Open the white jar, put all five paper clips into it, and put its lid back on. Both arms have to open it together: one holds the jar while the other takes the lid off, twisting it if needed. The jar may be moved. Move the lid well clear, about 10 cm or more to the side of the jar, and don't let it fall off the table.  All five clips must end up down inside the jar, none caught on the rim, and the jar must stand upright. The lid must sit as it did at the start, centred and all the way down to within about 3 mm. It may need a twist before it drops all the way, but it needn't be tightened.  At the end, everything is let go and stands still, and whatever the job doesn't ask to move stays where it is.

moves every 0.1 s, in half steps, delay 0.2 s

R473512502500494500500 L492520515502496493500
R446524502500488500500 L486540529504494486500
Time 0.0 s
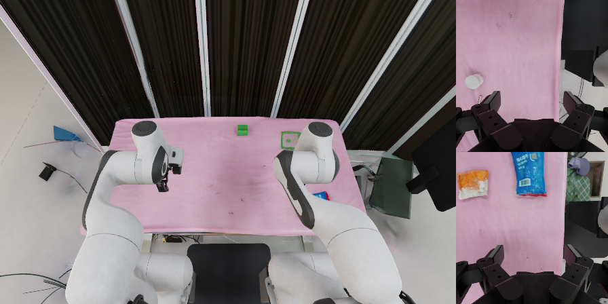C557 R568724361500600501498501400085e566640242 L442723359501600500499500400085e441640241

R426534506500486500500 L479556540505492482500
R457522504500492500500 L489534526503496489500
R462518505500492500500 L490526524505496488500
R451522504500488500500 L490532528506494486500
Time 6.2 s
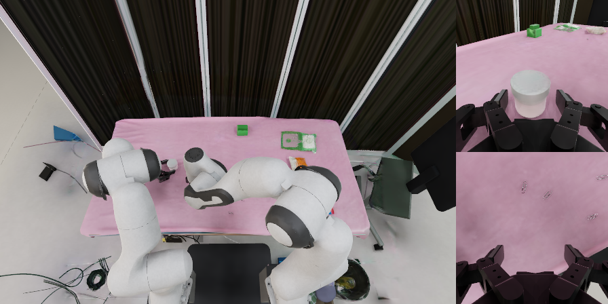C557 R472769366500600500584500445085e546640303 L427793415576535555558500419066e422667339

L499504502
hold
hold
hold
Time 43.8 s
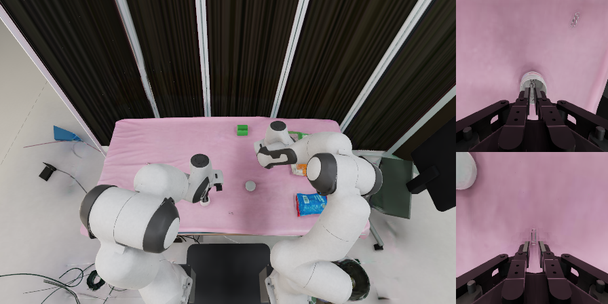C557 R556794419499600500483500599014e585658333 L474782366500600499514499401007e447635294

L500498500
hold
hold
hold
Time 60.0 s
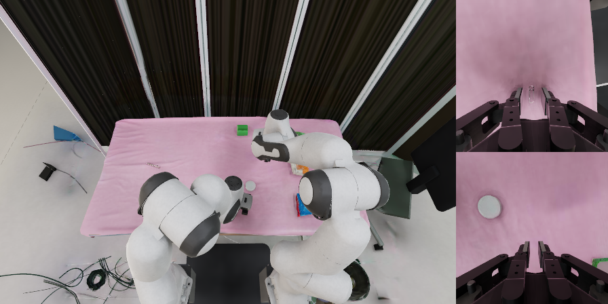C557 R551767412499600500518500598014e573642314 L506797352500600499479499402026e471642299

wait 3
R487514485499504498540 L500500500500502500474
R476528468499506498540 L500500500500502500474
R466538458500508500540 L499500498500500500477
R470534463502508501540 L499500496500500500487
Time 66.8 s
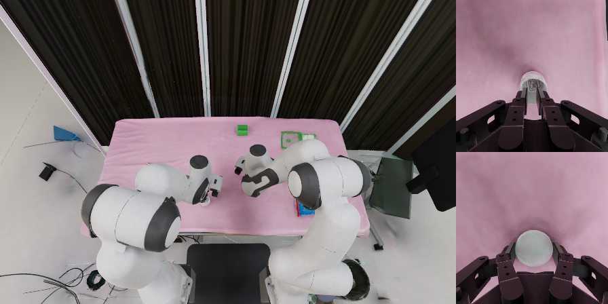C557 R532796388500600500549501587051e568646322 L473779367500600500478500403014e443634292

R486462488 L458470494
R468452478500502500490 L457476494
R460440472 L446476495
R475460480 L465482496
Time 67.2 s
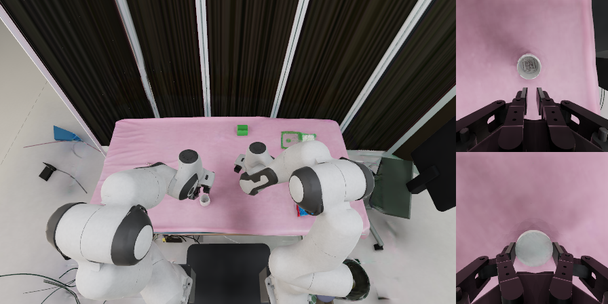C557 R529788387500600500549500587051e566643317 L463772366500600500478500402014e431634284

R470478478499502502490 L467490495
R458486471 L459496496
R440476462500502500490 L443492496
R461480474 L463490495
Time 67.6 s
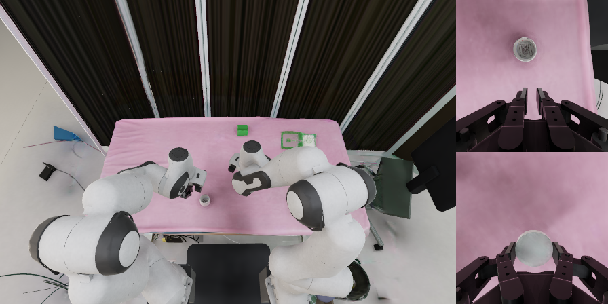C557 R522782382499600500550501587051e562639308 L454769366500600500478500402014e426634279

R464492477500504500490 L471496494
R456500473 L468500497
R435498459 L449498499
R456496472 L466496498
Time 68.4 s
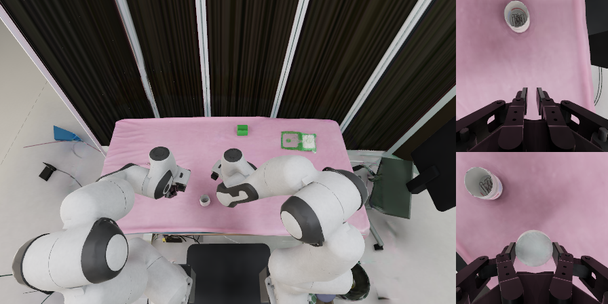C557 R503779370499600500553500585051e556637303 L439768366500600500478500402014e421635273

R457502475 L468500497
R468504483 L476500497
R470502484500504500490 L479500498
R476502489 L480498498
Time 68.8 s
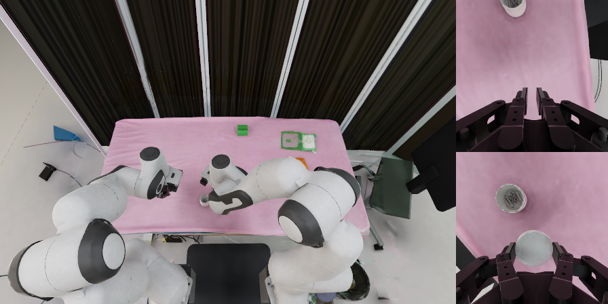C557 R492779363499600500554500584051e554638303 L431768365500600500478500402014e420635271

R474504485 L479500498
R479504487499502498490 L482500497
R483504493 L489500497
R484504494500504500490 L489500499
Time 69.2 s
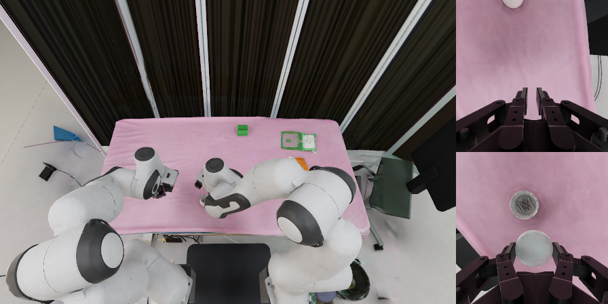C557 R488779360499600500556500583051e553638304 L427768365500600500478500402014e419636271

R488504495 L491498498
R491506497 L489498499
R491510497500502500490 L489500497
R489512497 L489500497
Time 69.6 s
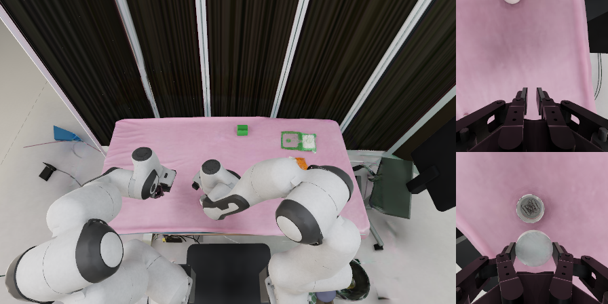C557 R486779359500600500557500582051e553639305 L425768365500600500478500402014e419636270

R494508500 L493500498
R496502501
hold
hold
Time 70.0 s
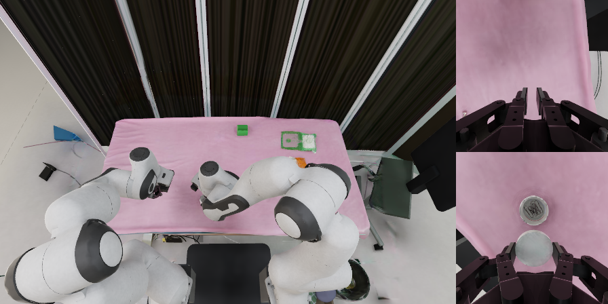C557 R484781359500600500558500581051e552640307 L424768365500600500478500402014e419636270

R477504515
R459508529
R466508525
R475508522
R477502520
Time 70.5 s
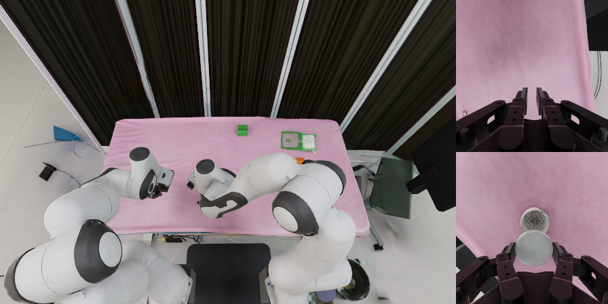C557 R478782363499600500558501581051e551642312 L424768365500600500478500402014e419636270

R468504520
R478506517
R494514508
R498518501
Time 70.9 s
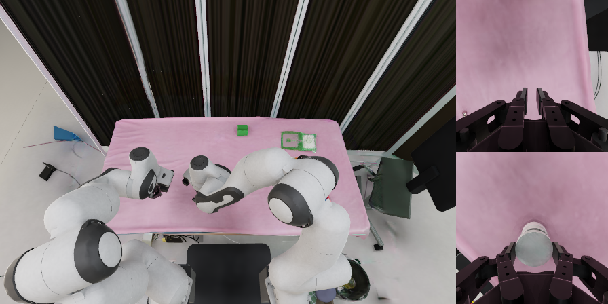C557 R474782366499600500558500581051e550645316 L424768365500600500478500402014e419636270

R498516499
R499512502
R499510502
R499512502
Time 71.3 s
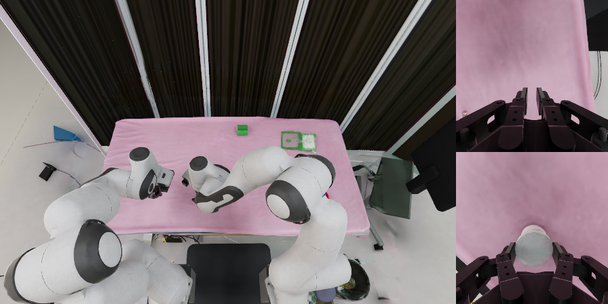C557 R474785366500600500558500581051e549646319 L424768365500600500478500402014e419636270

R498512501
R499510502
R498510501
R498508501
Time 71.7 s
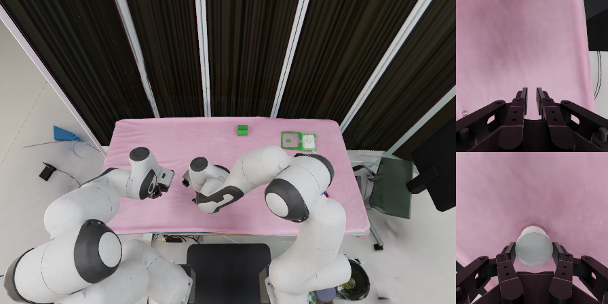C557 R474787366500600500558500581051e548647320 L424768365500600500478500402014e419636270

R499504502
R498504501
R498504501
R498504501
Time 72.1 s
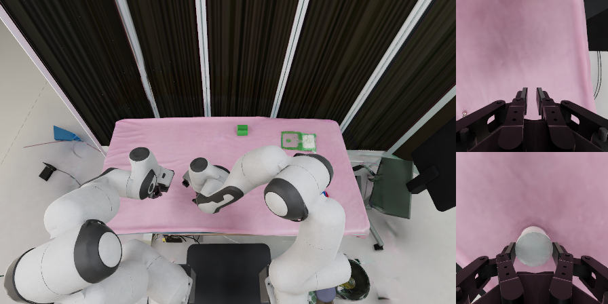C557 R474787366500600500558500581051e548648320 L424768365500600500478500402014e419636270

R498504501
R498504501
R498504501
R500504500
R500504500
R500504500
R500504500
hold
R500502500498502501534 L500500500500500500540
R500502500498502501534 L500500500500500500540
R500500500498500501534 L500498500500500500540
R500496500500500500527 L500498500500500500540
R500470500500500500518 L500498500500500500540
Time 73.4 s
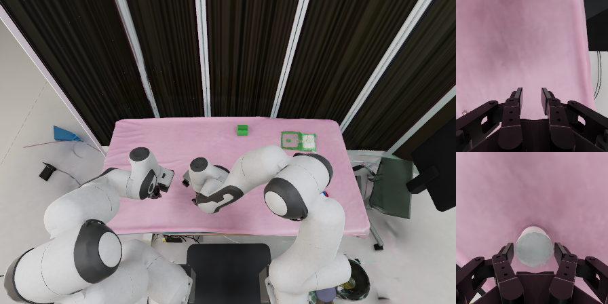C557 R474788366499600500558501581066e548647320 L424768365500600500478500402036e419636270

R499446498500500500509 L500500500500500500539
R510426493 L500500500501498502530
R517430487 L500498500501498502520
R515462487 L500498500500500500511
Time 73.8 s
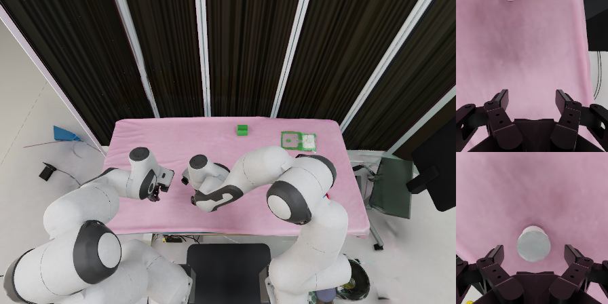C557 R473779367499600500558500581085e550644316 L424767365500600500478500402074e419636270

R515470489
R515468487
R516468491
R514476485
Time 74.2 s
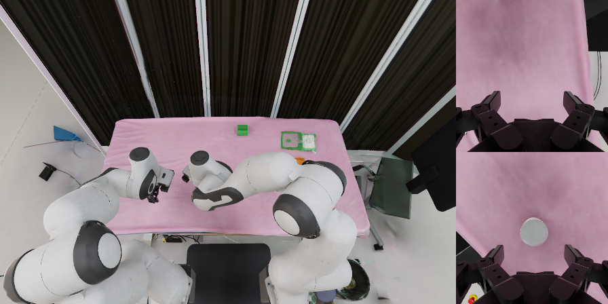C557 R477771365499600500558501581085e552640307 L424767365500600500478500402085e419636270

R518490482
R521488487
R515488489
R511496486 L500498500
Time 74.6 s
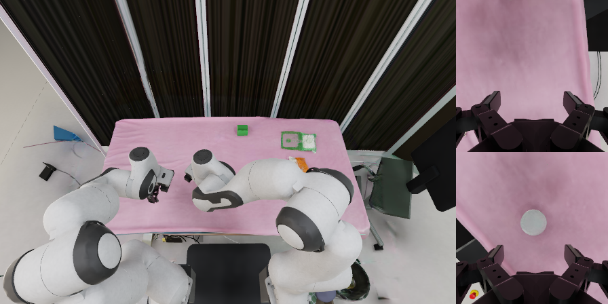C557 R480768363499600500558500581085e552637300 L424767365500600500478500402085e419636269

R515498489
R510496493
R508496491
R510498491
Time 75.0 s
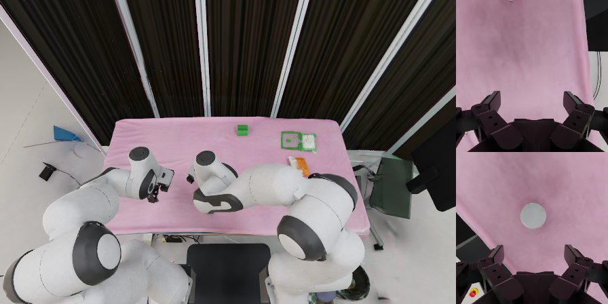C557 R482767361499600500558500581085e552636295 L424767365500600500478500402085e418636269

R514500492
R509498495
R503498497
hold
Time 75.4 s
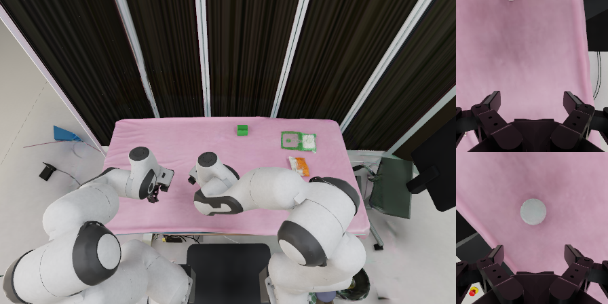C557 R483767360499600500558500581085e552635293 L424767365500600500478500402085e418636269

hold
hold
hold
hold
hold
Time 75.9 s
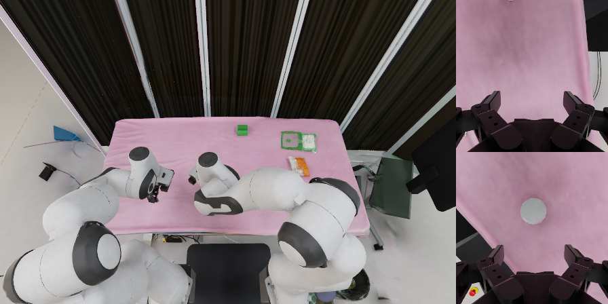C557 R483767359499600500558501581085e552635292 L424767365500600500478500402085e418636269

hold
hold
hold
hold
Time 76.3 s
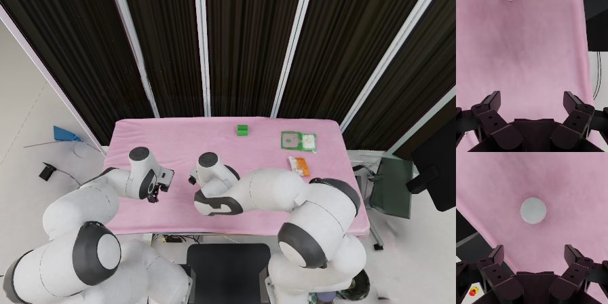C557 R484767359499600500558501581085e552635292 L424767365500600500478500402085e418636269

hold
hold
hold
hold
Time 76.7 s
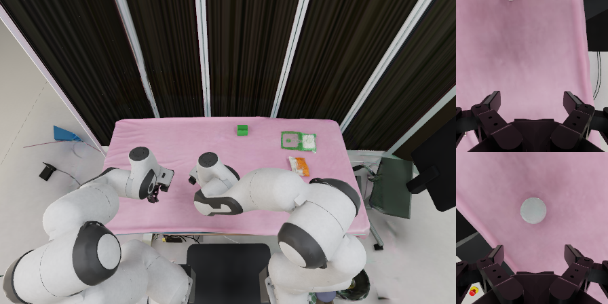C557 R484767359499600500558501581085e552635292 L424767365500600500478500402085e418636269

done
